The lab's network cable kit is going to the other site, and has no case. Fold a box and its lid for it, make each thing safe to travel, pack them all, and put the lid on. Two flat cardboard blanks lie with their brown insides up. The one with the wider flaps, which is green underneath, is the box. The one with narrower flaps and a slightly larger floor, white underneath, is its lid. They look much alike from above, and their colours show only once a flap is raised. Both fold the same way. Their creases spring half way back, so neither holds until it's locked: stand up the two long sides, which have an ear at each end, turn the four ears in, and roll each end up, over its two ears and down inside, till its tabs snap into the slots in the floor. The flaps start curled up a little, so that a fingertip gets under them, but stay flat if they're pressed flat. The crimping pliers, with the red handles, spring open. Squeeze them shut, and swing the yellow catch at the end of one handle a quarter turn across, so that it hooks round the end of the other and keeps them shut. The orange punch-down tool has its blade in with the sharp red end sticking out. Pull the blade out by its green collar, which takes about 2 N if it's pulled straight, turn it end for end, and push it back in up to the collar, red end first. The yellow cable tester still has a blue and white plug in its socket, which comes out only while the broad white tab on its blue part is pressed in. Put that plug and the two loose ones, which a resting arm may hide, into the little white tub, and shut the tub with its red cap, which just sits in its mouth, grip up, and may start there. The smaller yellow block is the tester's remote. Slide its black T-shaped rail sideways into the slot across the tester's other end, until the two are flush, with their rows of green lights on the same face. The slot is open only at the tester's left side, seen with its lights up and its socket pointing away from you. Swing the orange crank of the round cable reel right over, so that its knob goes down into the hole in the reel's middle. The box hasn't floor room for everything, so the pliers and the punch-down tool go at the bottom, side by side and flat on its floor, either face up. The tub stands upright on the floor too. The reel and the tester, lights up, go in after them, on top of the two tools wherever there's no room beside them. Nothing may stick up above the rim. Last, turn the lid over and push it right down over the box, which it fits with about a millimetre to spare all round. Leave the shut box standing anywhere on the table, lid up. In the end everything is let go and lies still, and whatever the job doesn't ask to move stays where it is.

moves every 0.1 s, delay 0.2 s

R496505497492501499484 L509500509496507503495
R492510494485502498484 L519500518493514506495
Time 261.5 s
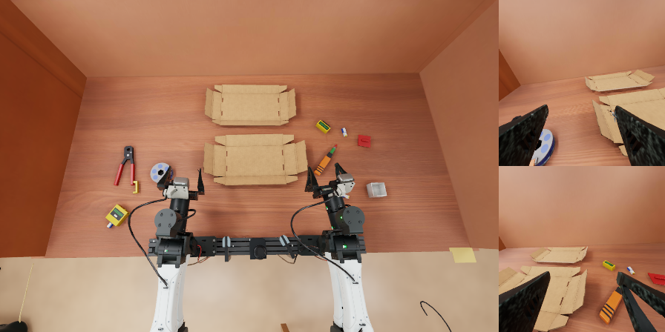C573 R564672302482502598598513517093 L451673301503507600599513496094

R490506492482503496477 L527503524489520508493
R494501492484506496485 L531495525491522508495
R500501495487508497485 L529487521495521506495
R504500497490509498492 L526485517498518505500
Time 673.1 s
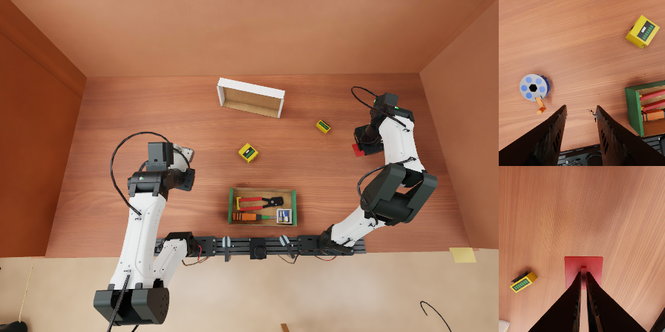C573 R607694323520598503525498403007 L450685296507594532598500478041

R462495481503480503493
R463495481503481503493
R462495481503481504493
R461496480503481504493
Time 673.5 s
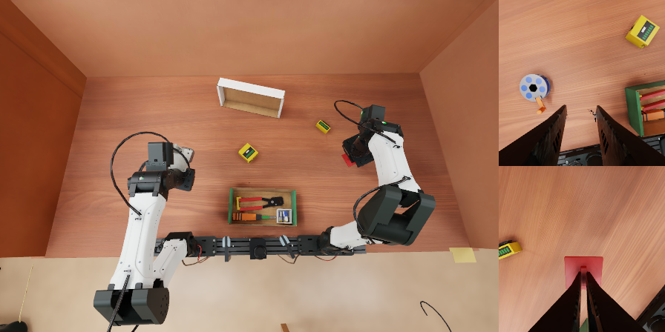C573 R598694315519598505541497409007 L450685296507594532598500478041

R462496481503481504493
R462496481502481504493
R462497479501482504493
R462498476500482504493
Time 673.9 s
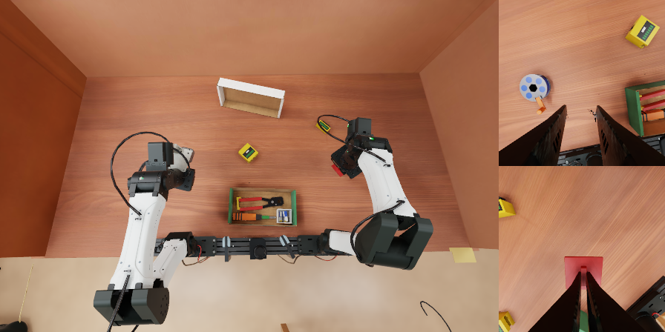C573 R588693306517598509558498418007 L450685296507594532598500478041

R461498474500482504493
R461498474500482504493
R462498475500484504493
R463498475500484504493
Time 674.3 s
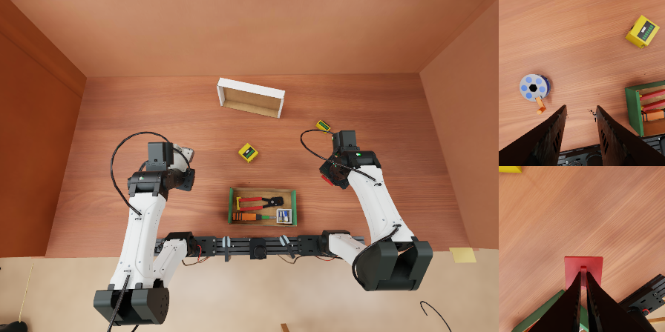C573 R576693296515598513575497433007 L450685296507594532598500478041

R463498473500484504493
R466498475500487503493
R466498474500487503493
R465499474500487502493
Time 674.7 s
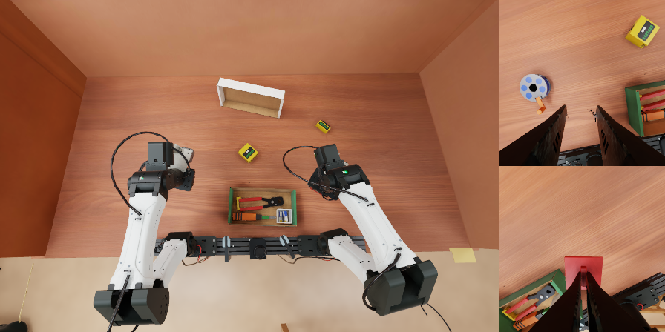C573 R566693288512598516586498449007 L450685296507594532598500478041

R469498475500488501493
R470498475500489501493
R469498474500489501493
R469498474500490502493
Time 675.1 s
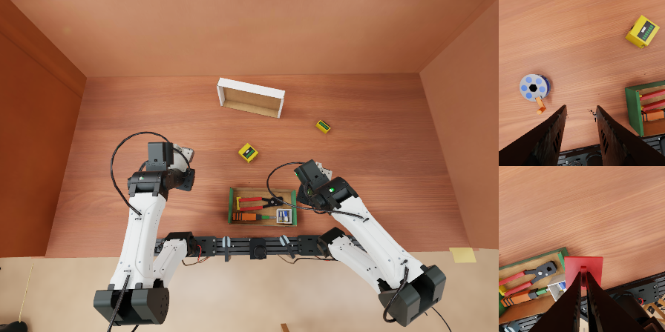C573 R555693279508598518594498467007 L450685296507594532598500478041

R468499475499490502493
R468499476499491502493
R470498478499492502493
R475498483499494501493
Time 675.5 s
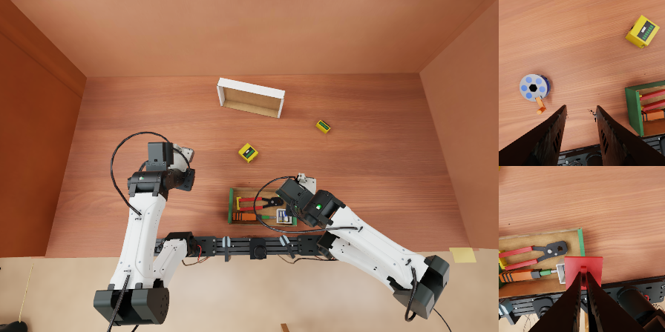C573 R545693271504598520599499485007 L450685296507594532598500478041

R484503490
R489507495
R492510498499501502493
R496512496
